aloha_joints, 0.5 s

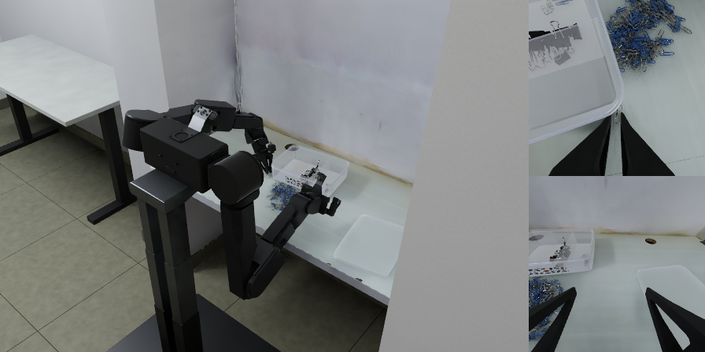R joints 1 5 -2 -113 -5 0 43, 443 -231 120, 93 0 -36, 0 -100 1, 99. L joints 71 -14 -94 28 3 -70 31, 548 134 25, -12 -56 -82, -98 22 0, 13. Camera -818 -1002 1214, 63 53 -56, 65 -76 0
[1.241, -0.251, -1.635, 0.482, 0.051, -1.215, 0.542, 0.13, 0.026, 0.092, -0.033, -1.979, -0.088, -0.004, 0.751, 0.99]

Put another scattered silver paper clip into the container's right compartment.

[1.232, -0.250, -1.646, 0.489, 0.031, -1.201, 0.564, 0.21, 0.026, 0.092, -0.033, -1.979, -0.088, -0.004, 0.751, 0.99]
